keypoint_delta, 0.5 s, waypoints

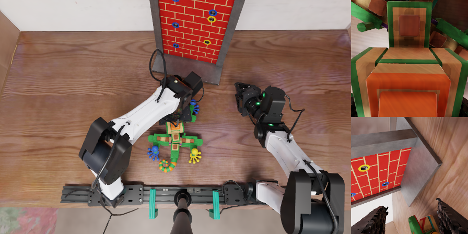R 229 738 371, -32 49 82, 14 87 -46, 46. L -15 773 268, -6 100 3, 99 6 12, 63. Camera 873, -1 94 34, 100 1 0

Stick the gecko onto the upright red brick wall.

R500500500499496502500504498 L501479500490497508515501512
